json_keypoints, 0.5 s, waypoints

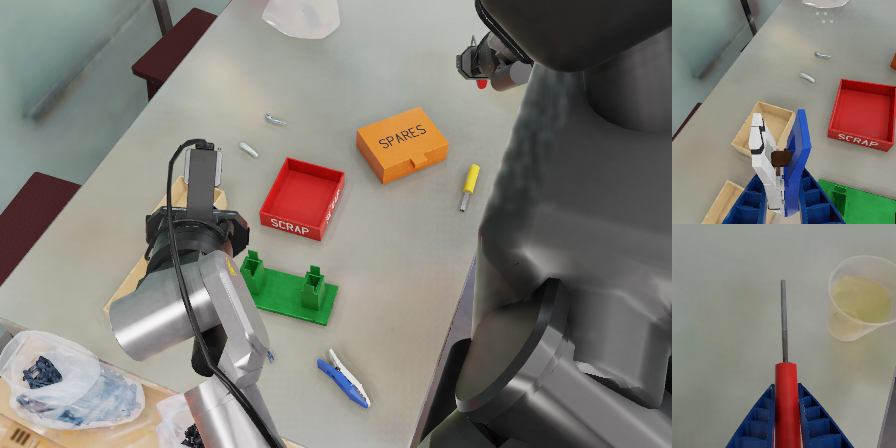R 191 -560 79, 30 -57 -77, -90 -43 -4, 16. L 449 0 214, 43 -72 -55, -89 -42 -16, 19. Camera 85 414 937, 22 -53 -82, -92 -38 0
{"right": {"points": [154.8, -492.0, 171.4, 207.2, -552.2, 80.0, 174.8, -567.6, 78.6]}, "left": {"points": [397.1, 85.5, 280.0, 431.5, -8.7, 211.2, 466.5, 7.8, 217.4]}}

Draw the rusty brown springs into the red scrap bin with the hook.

{"right": {"points": [160.9, -480.9, 243.2, 210.4, -530.1, 145.1, 192.8, -539.4, 142.9]}, "left": {"points": [382.6, 64.5, 285.8, 431.9, -26.3, 223.8, 449.4, -19.2, 230.6]}}
